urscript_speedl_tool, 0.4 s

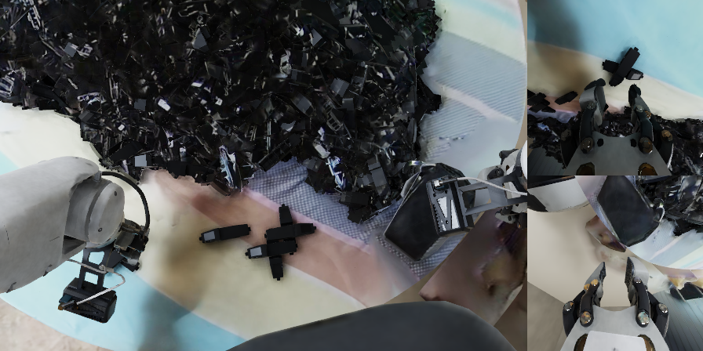R 318 784 178, 0 100 0, -16 0 99, 35. L -219 921 142, 0 100 -4, -95 1 30, 37. Camera 968, 0 97 26, 100 0 0

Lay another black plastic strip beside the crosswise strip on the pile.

speedl(in_tool([0.001, 0.000, 0.000, 0.00, 0.00, 0.00]), a=5) # right
rq_move(179) # right
speedl(in_tool([0.002, -0.006, 0.002, -0.01, -0.06, 0.73]), a=5) # left
rq_move(178) # left
